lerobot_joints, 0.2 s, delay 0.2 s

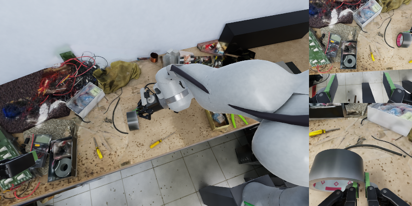R joints 34 38 -8 -113 104 131 -142, 542 84 47, 11 84 -53, 99 -13 0, 15. L joints 5 -62 7 -160 1 126 10, 353 388 389, 47 -1 -88, 0 -100 1, 88. Camera 214 77 775, 43 -13 -89, -30 -96 0
{"right_j1.pos": 33.5, "right_j2.pos": 37.7, "right_j3.pos": -7.5, "right_j4.pos": -112.6, "right_j5.pos": 103.7, "right_j6.pos": 131.4, "right_j7.pos": -142.4, "right_grip.pos": 17, "left_j1.pos": 4.8, "left_j2.pos": -61.6, "left_j3.pos": 6.6, "left_j4.pos": -160.2, "left_j5.pos": 1.1, "left_j6.pos": 125.9, "left_j7.pos": 10.0, "left_grip.pos": 100}

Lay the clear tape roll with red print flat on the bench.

{"right_j1.pos": 36.9, "right_j2.pos": 30.5, "right_j3.pos": -8.0, "right_j4.pos": -116.5, "right_j5.pos": 100.1, "right_j6.pos": 139.3, "right_j7.pos": -134.2, "right_grip.pos": 0, "left_j1.pos": 4.8, "left_j2.pos": -61.6, "left_j3.pos": 6.6, "left_j4.pos": -160.2, "left_j5.pos": 1.1, "left_j6.pos": 125.9, "left_j7.pos": 10.0, "left_grip.pos": 100}
